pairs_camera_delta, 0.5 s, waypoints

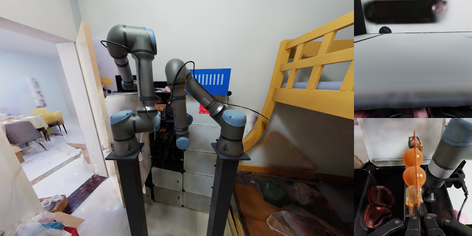R -106 -78 946, -59 -30 75, 5 -94 -34, 3. L -208 -212 1193, 20 -13 97, 98 7 -20, 16. Camera 387, 0 -95 -30

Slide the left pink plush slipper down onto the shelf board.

R: position x=+3 y=+3 z=-34 rotation rx=-1.5 ry=-3.1 rz=-0.7 grip=-3 | L: position x=+0 y=+0 z=+0 rotation rx=+0.0 ry=-0.1 rz=+0.1 grip=-1
